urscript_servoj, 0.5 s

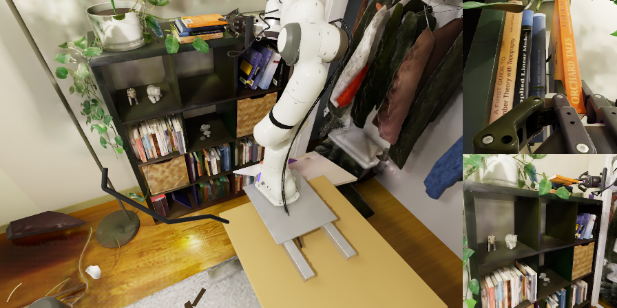R joints 11 -18 -28 -126 91 116 -24, 593 14 817, 64 76 1, -1 -1 100, 18. Camera -646 505 1211, 65 -29 -70, -40 -92 0
servoj([0.1960, -0.3194, -0.4965, -2.2067, 1.5856, 2.0173, -0.4239])
rq_move(203)

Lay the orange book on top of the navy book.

servoj([0.2057, -0.2632, -0.5060, -2.1869, 1.5941, 1.9843, -0.4494])
rq_move(88)
